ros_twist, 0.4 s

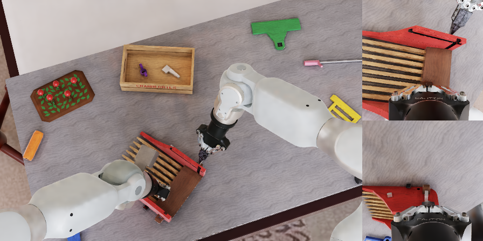R 471 -118 160, -31 38 -87, -76 -65 -1, 0. L 423 -12 121, 3 -35 -94, -66 -71 24, 0. Camera 164 15 1458, 32 -8 -95, -25 -97 0

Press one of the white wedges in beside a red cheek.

right_twist: {linear: {x: 0.000, y: -0.001, z: -0.013}, angular: {x: 0.01, y: 0.00, z: 0.00}}
right_gripper: {position: 0.000}
left_twist: {linear: {x: 0.000, y: 0.000, z: 0.000}, angular: {x: 0.00, y: 0.00, z: 0.00}}
left_gripper: {position: 0.000}
